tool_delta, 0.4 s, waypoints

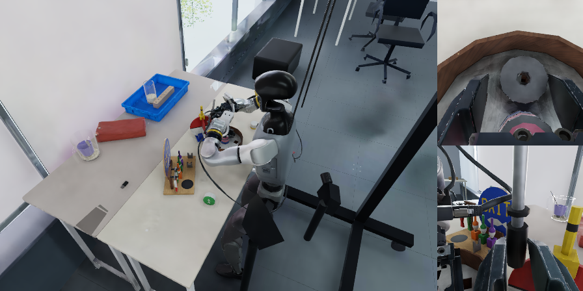R -21 807 1016, -78 -9 -62, -62 -4 78, 17. L 56 883 978, 32 75 58, 89 -2 -46, 51. Camera 966, 1 70 71, 100 -1 0

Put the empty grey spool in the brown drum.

R500500500500500500483 L515502460499501500501
